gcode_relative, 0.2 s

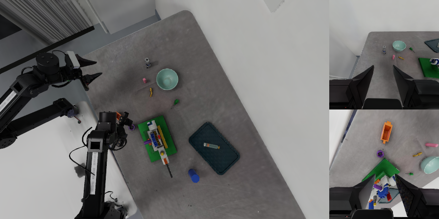R 257 54 162, 24 -1 -97, 77 61 18, 52. L 270 347 246, 81 2 -59, 0 -100 -3, 50. Camera 413 -17 936, 5 10 -99, 88 -47 0

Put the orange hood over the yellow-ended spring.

T1 G91 G1 X-7.3 Y17.1 Z-13.1 A3.2 B3.7 C-2.1 S52.4
T2 G91 G1 X-3.3 Y20.5 Z2.0 A0.4 B-0.6 C3.7 S49.9
